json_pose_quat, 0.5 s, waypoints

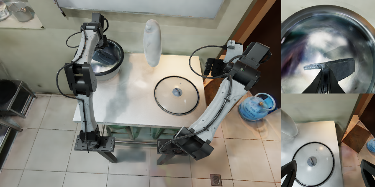R 272 -341 362, 75 -7 -66, -9 -100 0, 98. L 518 247 199, 45 22 -87, 37 -93 -4, 9. Camera -169 -19 877, 49 1 -87, 4 -100 2
{"right": {"position": [0.272, -0.341, 0.362], "rotation": [0.018, 0.909, -0.043, 0.415], "gripper": 0.098}, "left": {"position": [0.518, 0.247, 0.199], "rotation": [0.067, -0.949, -0.178, -0.250], "gripper": 0.009}}

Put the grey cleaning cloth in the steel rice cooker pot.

{"right": {"position": [0.272, -0.340, 0.362]}, "left": {"position": [0.514, 0.281, 0.096], "rotation": [0.035, -0.967, -0.171, -0.187], "gripper": 0.000}}
